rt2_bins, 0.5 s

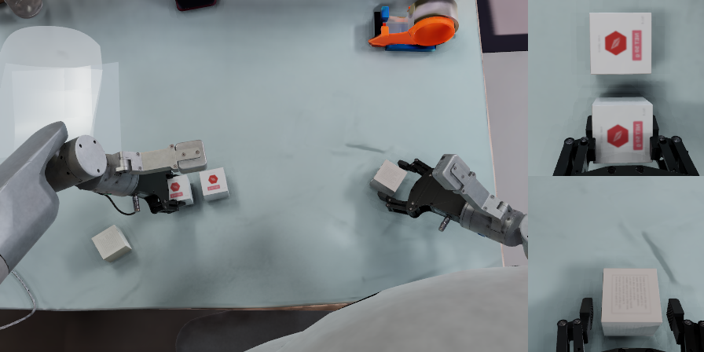R 341 -235 30, 63 60 -50, 69 -72 0, 62. L 404 151 38, 0 -43 -90, -100 0 0, 39. Camera 137 48 985, 27 -6 -96, -21 -98 0

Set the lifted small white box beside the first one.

0 129 129 125 128 128 128 25 128 128 128 128 128 128 255
